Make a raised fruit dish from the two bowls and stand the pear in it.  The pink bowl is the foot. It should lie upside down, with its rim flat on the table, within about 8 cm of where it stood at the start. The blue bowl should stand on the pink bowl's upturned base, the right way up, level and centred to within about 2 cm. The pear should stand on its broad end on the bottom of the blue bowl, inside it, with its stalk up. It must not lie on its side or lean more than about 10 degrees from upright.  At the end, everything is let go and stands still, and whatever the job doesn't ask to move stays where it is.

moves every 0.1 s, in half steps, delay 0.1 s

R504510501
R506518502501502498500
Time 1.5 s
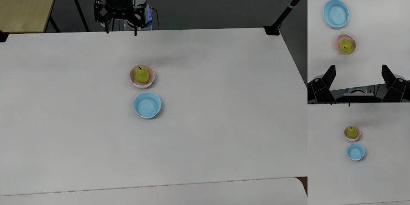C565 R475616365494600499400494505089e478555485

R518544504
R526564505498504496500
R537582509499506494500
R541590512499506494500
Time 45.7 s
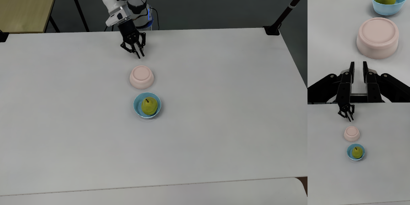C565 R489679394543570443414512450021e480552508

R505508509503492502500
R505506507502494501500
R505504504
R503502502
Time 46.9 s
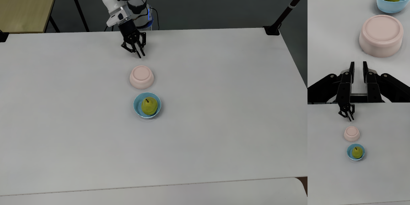C565 R490680395544571445416512448021e480553509

hold
R499494492504502501500
R497488485508504503500
R493474461516510505500
R488462437521516509500
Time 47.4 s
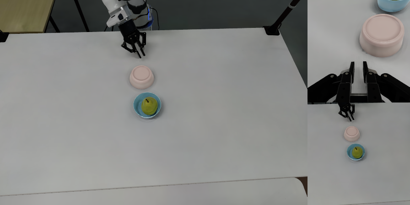C565 R490679394544573448416514448021e480553508

R483460415523518510500
R483464400521520509500
R480476400519518508500
R479490394519518508508
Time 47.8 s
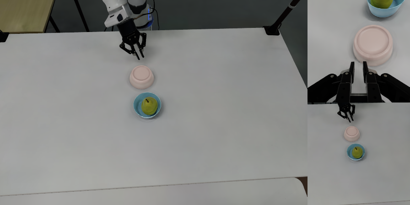C565 R488671384537580454412515456021e481553505

R478500389519516505508
R481504385516516505508
R483506380518514504500
R487506378518514504500
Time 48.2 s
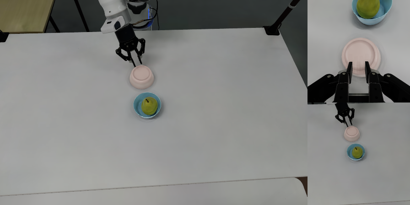C565 R485670373531585458409515462029e481553497

R490506380516512502500
R493508380516512500500
R493510380517512501500
R492512381517512501500
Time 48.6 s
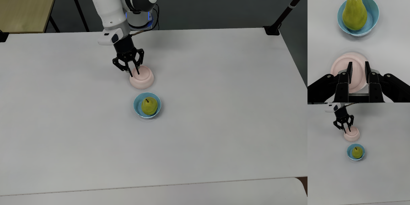C565 R483669359526590464406515469029e478555484

R493516380517512501500
R495518381517514501500
R494520388517512501500
R501520409514510501500
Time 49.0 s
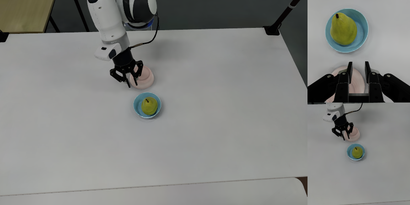C565 R480669344522593471404515477029e475560471

R506522418512508501500
R510522429512508501500
R512520436512506501500
R513518442510506503500
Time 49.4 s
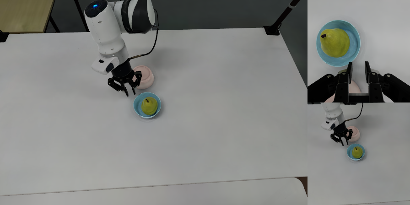C565 R479671336520595476403516482029e474564462

R514518447509504502500
R514516453506504502500
R515518458506502502500
R515518461506502502500
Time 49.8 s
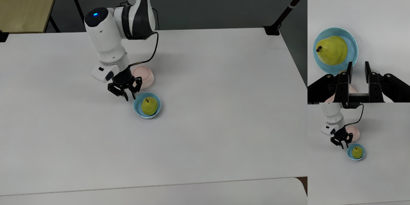C565 R479672332519596479402515485029e473567458

R515518461506504502500
R514518466506502502500
R515516471
R514514476
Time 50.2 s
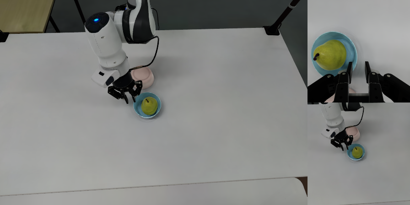C565 R479673330518597481402515487029e473569455

R515512478
R515510481
R514510486
R510508490
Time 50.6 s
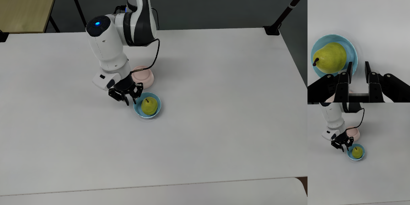C565 R481674328517597482402515487029e474571453

R504504495
hold
R496498502
R498496503
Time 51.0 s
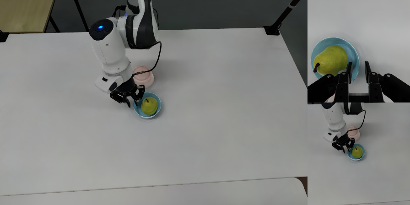C565 R481675327517597482402515487029e475572451

hold
R500498503
R500498503
R500498503
R500498503
hold
hold
R500498503
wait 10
R503504502
R505506504
R506512502
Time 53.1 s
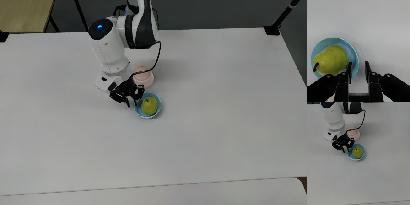C565 R481675327517597482402515487029e475572451

R507518501
R507524495498500499491
R507526491496500499491
R506526487496502499491
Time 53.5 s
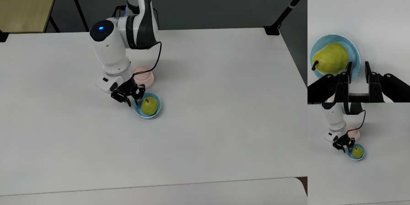C565 R482677328517597483402515486025e475572451

R505528484
R505528481
R505530478
R506528479
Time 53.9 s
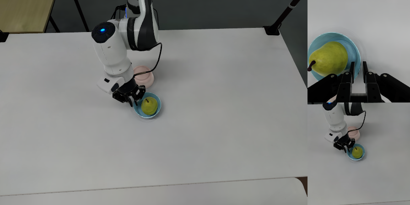C565 R482679329517597484402515487020e475572451

R506526479
R506520479
R505516481
R505514481496502499494
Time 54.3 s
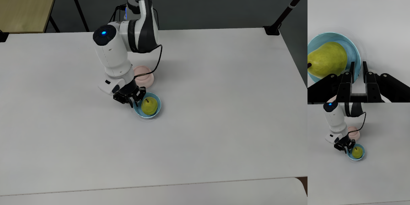C565 R483681329517597484402515487020e475573450

R503512480496502499494
R503512480496502499494
R504512482
R504508485
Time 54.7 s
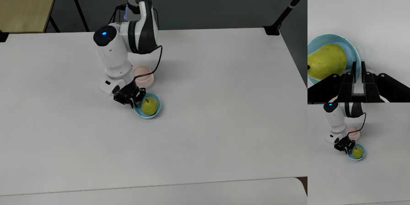C565 R483682328517597482402515487014e475573450

R504504488
R505498491
R504496495
R504496498
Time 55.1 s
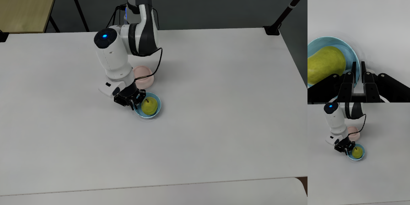C565 R483683326517597481402515487014e475574449

hold
R502500501500500500486
R499500502500500500486
R498500503500500500486
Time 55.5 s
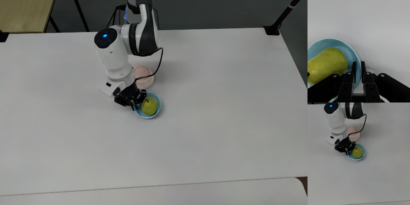C565 R484682326518597481402516487005e475574449

R496502505502498501495
R495504506
R495504506
R495504506
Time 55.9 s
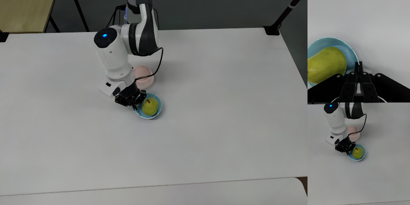C565 R484682326518596481402516487004e475574449

R495504506
R496504505
R496504505
R496504505
R496504505
R496504505
R496504505
R498504503
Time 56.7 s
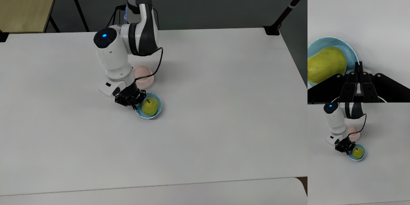C565 R484682326518597481402516487004e475574449

R498504503
R498504503
R498504503
R498500503
R498496503500500500496
R499480504500500497496
R498466506
R499444512501500493496
R496422518499502492496
R498402532499502492496
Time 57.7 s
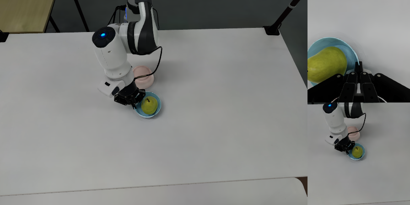C565 R483680327518597483402516486004e475573450

R498390544496504492496
R498396564496504492496
R495408583496504492496
R499432573495504493496
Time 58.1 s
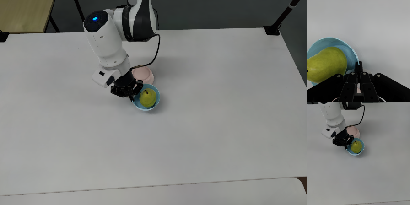C565 R481669332520597484402518487003e475568456

R497448582495504493496
R495458590497504495496
R496466579497504495496
R494472585494504495496
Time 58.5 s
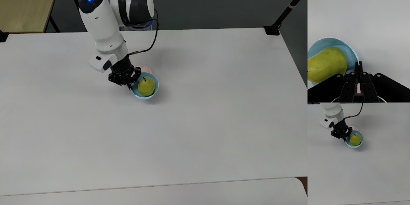C565 R480664342521597485403519487003e475562466

R493476589494506495496
R495480575492506497496
R494486569491506498496
R496492560490506497496
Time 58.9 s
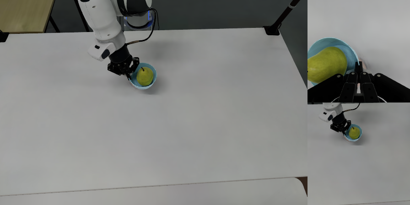C565 R478664354522597486403520488003e475558474

R495496555490506497496
R495494542490504497496
R496494535490504497496
R497492526488504499496
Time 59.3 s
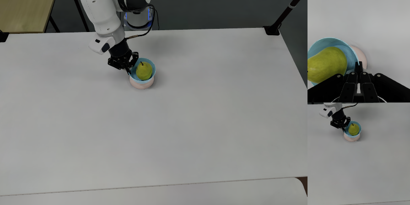C565 R477666361522596486403521489003e476556480

R497492520490506500496
R498490516490506500496
R499488514491506498496
R498486509491504498496
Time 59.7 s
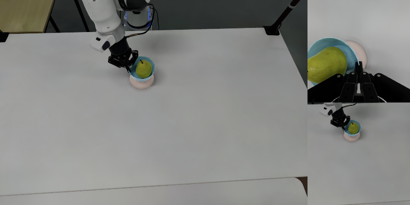C565 R477668365522596486403521489003e476555482

R498486506490504500496
R496490505488504499496
R498488503488506499496
R499484502491506498496
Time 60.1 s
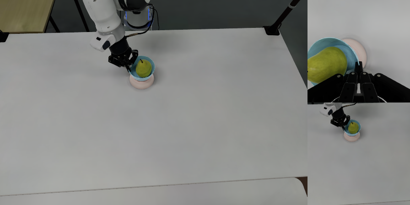C565 R477669367522596486403521489003e476555483

R498480499491506498496
R500478497490504500496
R500478497490504500496
R500478497490504500496
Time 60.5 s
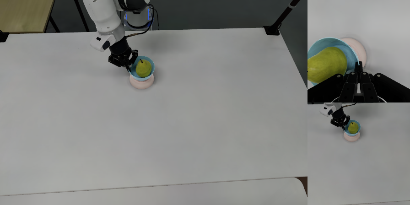C565 R476670367522596485403521489003e476555484

R501480498493504499496
R503486500
R503494500
hold
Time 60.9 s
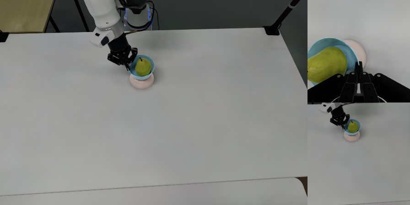C565 R476667367522596481403521490003e477554486

R501504498
R500504497
R501502496
R501502496
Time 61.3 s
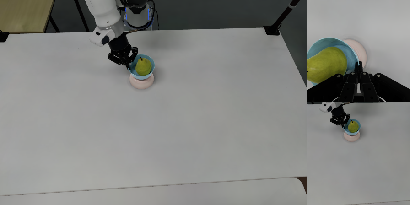C565 R476667367522596481403521490003e477554487

R501502496
R499502494
R499502494
R499502494
R499502494
R499502494
R499502494
R498500496
R500500497
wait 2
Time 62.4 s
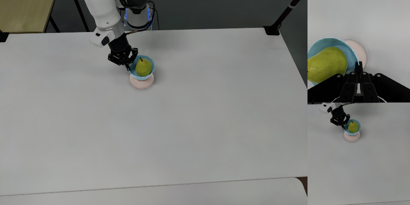C565 R476667367522596481403521490003e477554486

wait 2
R499502502
R499506502
R499510502497500500496
R498516503
R498516503
R501516506
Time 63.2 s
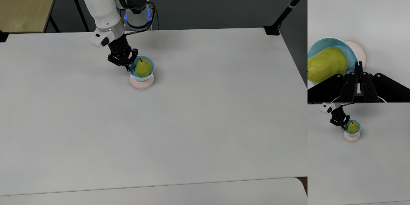C565 R476668366522596481403521491003e477555485

R501510506
R501508506
R502504507
R502504507
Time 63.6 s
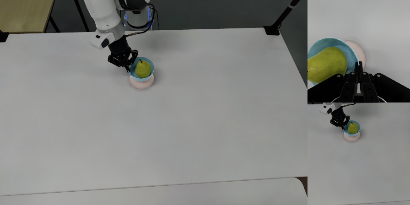C565 R476669366522596481403521491003e477555484

R502504507499498502519
R502500507499498502519
R502498504500498500519
R503498505500498500509
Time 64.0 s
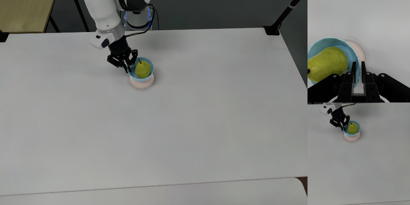C565 R476670366522596480403521491018e477555484

R503496505
R502496504
R503496502
R503498502
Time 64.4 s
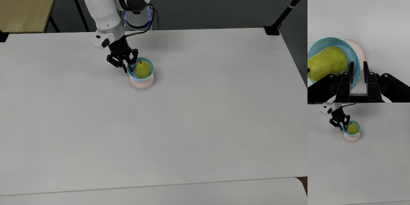C565 R476670366522596480403520490023e477555485

hold
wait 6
R498492503
R495484503
R489464507
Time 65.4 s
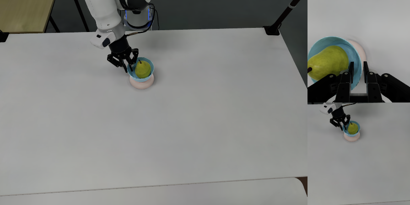C565 R476669367522595480403520490023e477554486

R484448513
R472430513
R459418513
R449418510502500501519
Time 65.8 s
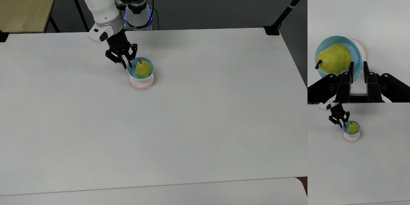C565 R475663368523595480403522490023e477554490

R441424507502500504519
R438436502503500505540
R437444499503498505527
R440452496503498505540
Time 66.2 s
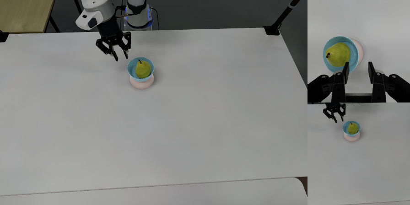C565 R470651369525595478403523491047e477553495

R438454494505498507529
R447464496505498507526
R454472497505498507519
R464486497504498508507
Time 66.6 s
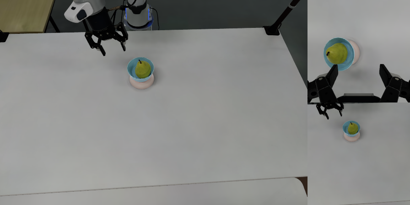C565 R464644369525594478403524491088e477553496

R471494498504498508500
R474500500504498508500
R474502500505498507500
R474502500505498507500
R474502500505498507500
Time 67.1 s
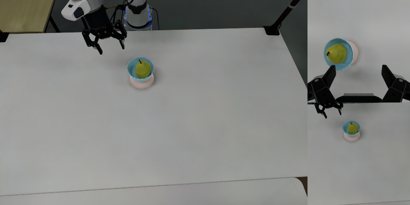C565 R463643368525594478403523490089e476553496

R478502498503498505500
R487502494
R495504493
R498506493
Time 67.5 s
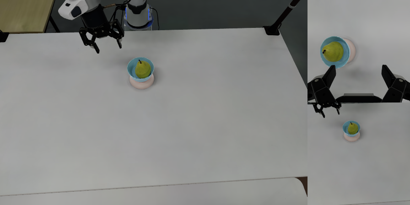C565 R460642369522595480403521490089e476553496

R501504496
hold
hold
hold
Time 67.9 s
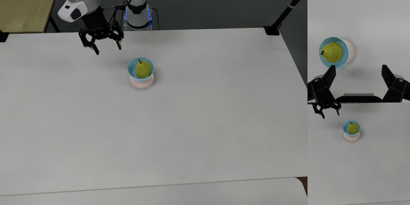C565 R460643368522595480403521490089e476553494

hold
hold
hold
hold
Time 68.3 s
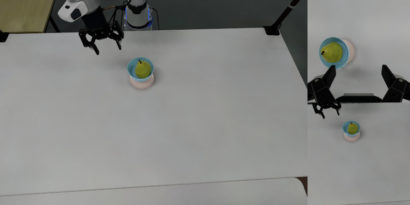C565 R460643368522595480403521490089e476553494

hold
hold
hold
hold
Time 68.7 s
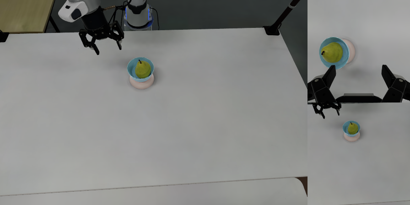C565 R460643368522595480403521490089e476553494

hold
hold
hold
hold
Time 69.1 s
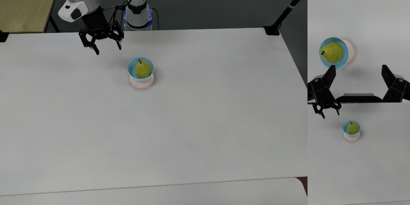C565 R460643368522595480403521490089e476553494

done
